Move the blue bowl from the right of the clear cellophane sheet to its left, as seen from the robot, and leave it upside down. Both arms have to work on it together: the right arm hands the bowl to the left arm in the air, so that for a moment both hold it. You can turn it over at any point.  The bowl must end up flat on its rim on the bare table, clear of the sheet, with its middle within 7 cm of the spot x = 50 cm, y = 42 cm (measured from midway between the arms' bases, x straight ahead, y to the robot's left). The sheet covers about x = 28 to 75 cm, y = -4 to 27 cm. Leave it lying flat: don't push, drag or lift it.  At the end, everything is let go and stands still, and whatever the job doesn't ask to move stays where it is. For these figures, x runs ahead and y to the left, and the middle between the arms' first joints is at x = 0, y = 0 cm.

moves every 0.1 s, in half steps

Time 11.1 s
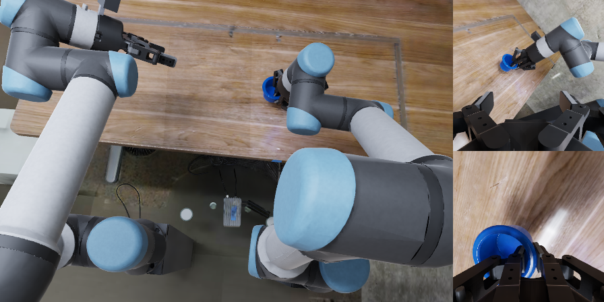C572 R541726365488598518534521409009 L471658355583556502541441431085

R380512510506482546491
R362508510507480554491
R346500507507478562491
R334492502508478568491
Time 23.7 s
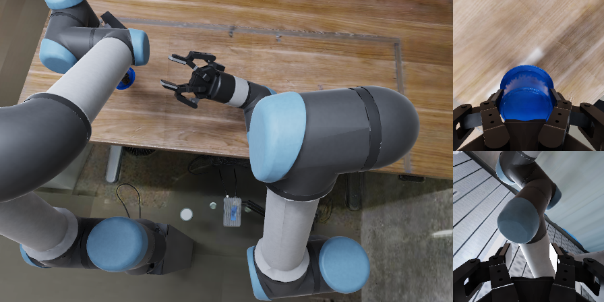C572 R468662350417444498463559428049 L421720380511599492566487426056

L402614533499510556490
L426584524500508542490
L453554516500506528490
L475532508499504516490
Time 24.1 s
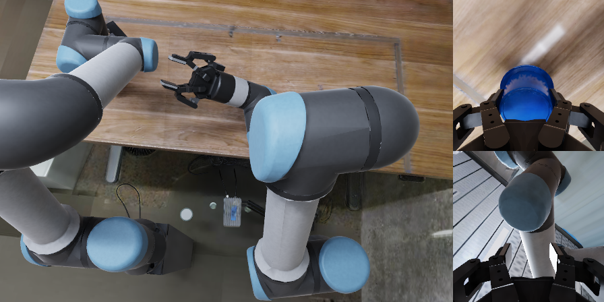C572 R468662350417444498463559428049 L411731383491599492565500424056

L488518503499502508490
L496510500
L500506500
hold
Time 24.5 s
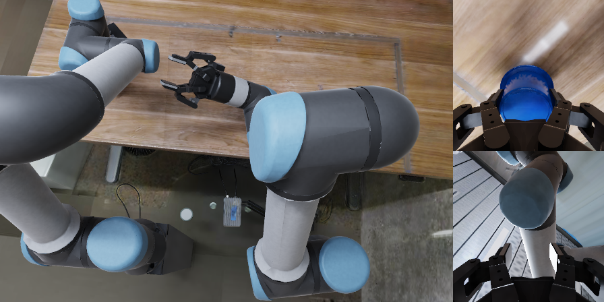C572 R468662350417444498463559428049 L410732384489599492564501424056

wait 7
L500504500
L500510500
L500514500
L500516500
L500518498
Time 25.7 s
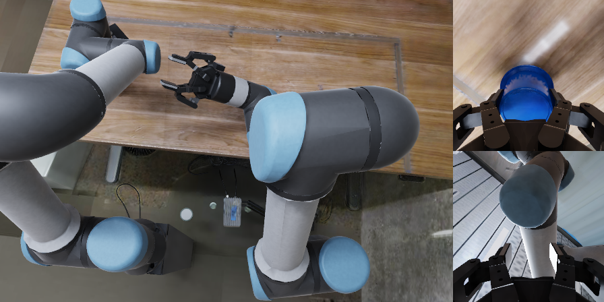C572 R468662350417444498463559428049 L410734384489599492564501423056

L500518498
L500516496
L500516496
L500514496
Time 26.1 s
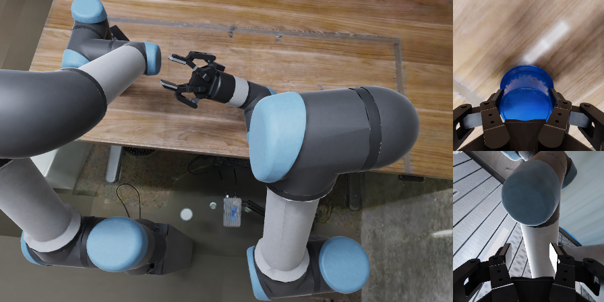C572 R468662350417444498463559428049 L410736384489599492564501423056

L500514496
L500512496
L500512496
L500512496
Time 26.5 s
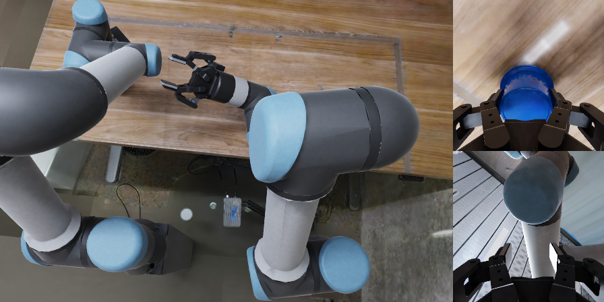C572 R468662350417444498463559428049 L410737384489599492564501423056

L500512496
L500512498
L500510498
L500510498
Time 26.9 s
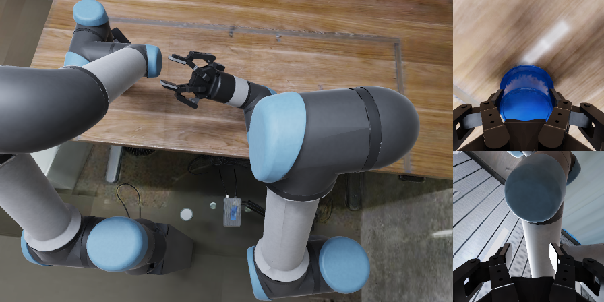C572 R468662350417444498463559428049 L410738384489599492564501423056

L500510496
L500510496
L500510496
L500508496
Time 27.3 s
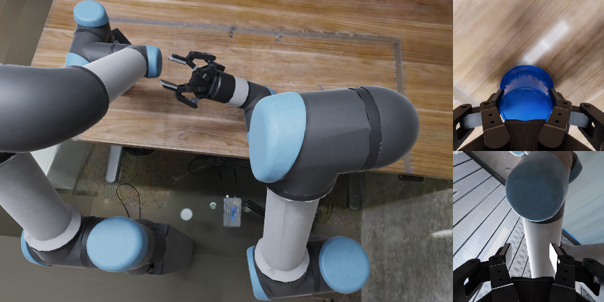C572 R468662350417444498463559428049 L410739384489599492564501423056

L500506496
L500506496
L500504496
L500504496
L500504496
L500504496
L500504496
L500504496
L500504496
L500504496
L500504496
L500504496
L500504496500500500528
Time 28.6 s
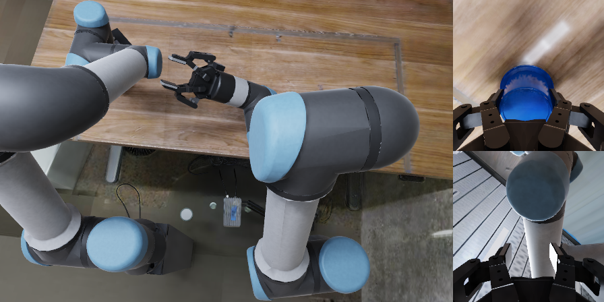C572 R468662350417444498463559428049 L410739384489599492564501423056

L500504496500500500528
L500502496500500500528
L500500496500500500528
L500488496498500500524
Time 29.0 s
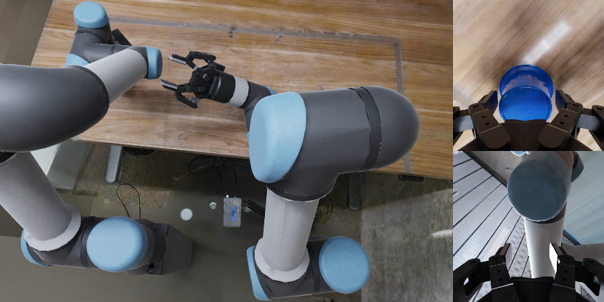C572 R468662350417444498463559428049 L410739384489599492564501423079

L500476498500500500510
L500464498
L500452500
L500446502
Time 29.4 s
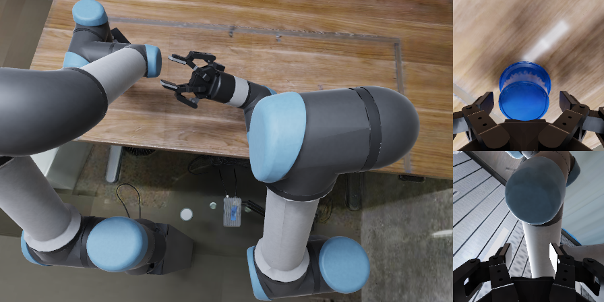C572 R468662350417444498463559428049 L410737383489599491564501423084

L500444502
L500442504
L500442504
L500450504
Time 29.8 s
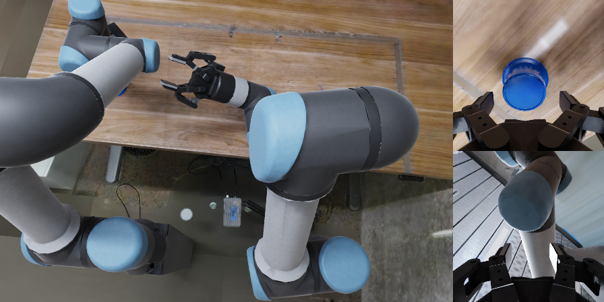C572 R468662350417444498463559428049 L410731383489599491564501423084

L500462504
L500474504
L500482504
L500486504
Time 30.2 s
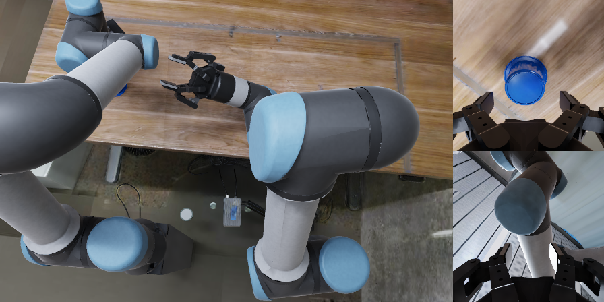C572 R468662350417444498463559428049 L410728383489599491564501423084

L500490504
L500492502
hold
hold
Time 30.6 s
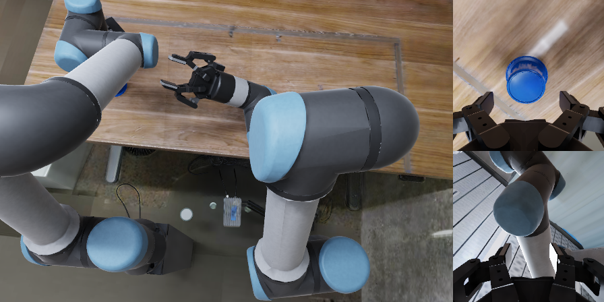C572 R468662350417444498463559428049 L410726384489599492564501423084

hold
hold
hold
hold
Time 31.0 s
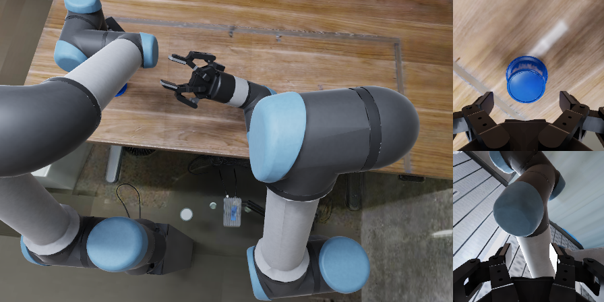C572 R468662350417444498463559428049 L410726384489599492564501423084

hold
hold
hold
hold
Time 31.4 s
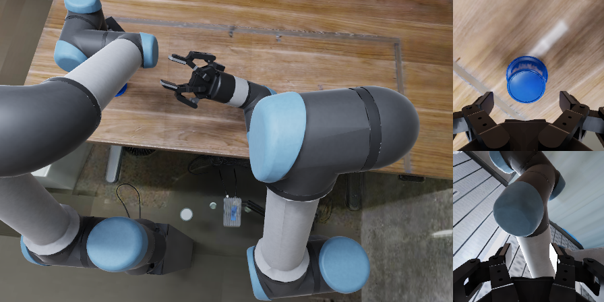C572 R468662350417444498463559428049 L410726384489599492564501423084

hold
hold
hold
hold
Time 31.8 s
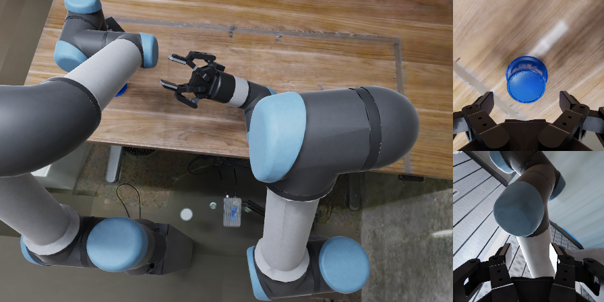C572 R468662350417444498463559428049 L410726384489599492564501423084

done
